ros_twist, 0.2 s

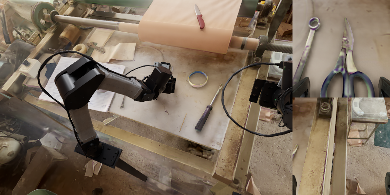R 328 -257 197, 73 0 -68, 1 -100 1, 98. L 407 144 20, 77 6 -63, 5 -100 -2, 77. Camera -51 -98 700, 42 36 -83, 37 -91 -21

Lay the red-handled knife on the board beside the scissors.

right_twist: {linear: {x: 0.000, y: 0.000, z: 0.000}, angular: {x: 0.00, y: 0.00, z: 0.00}}
right_gripper: {position: 0.098}
left_twist: {linear: {x: -0.022, y: 0.013, z: 0.091}, angular: {x: 0.17, y: 0.16, z: -0.01}}
left_gripper: {position: 0.078}
